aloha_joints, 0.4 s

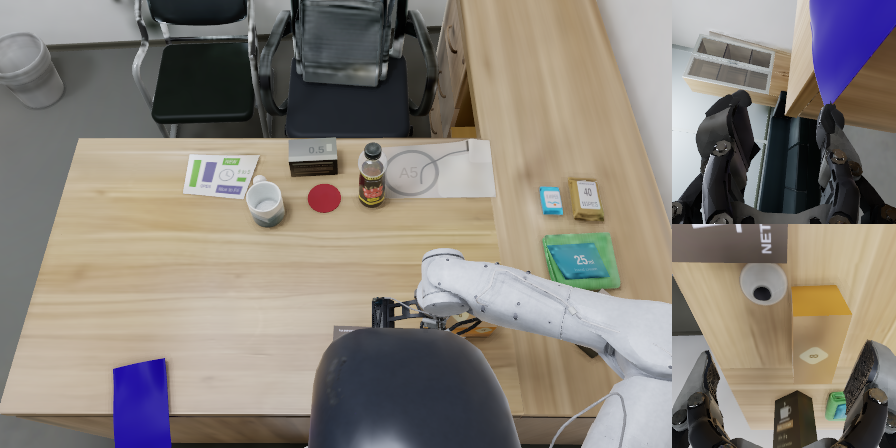R joints 17 -55 -25 -102 -7 -21 70, 384 -139 149, 0 -1 -100, 100 -1 0, 109. L joints 141 -82 -104 -80 115 56 34, 85 486 58, 92 40 0, 9 -22 -97, 50. Camera 67 32 1214, 46 2 -89, 1 -100 -2
[2.456, -1.430, -1.812, -1.404, 2.011, 0.982, 0.597, 0.42, 0.288, -0.958, -0.435, -1.773, -0.122, -0.373, 1.224, 0.90]

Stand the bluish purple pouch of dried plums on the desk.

[2.260, -1.539, -2.033, -1.134, 2.126, 0.999, 0.900, 0.41, 0.288, -0.958, -0.435, -1.773, -0.122, -0.373, 1.224, 0.91]
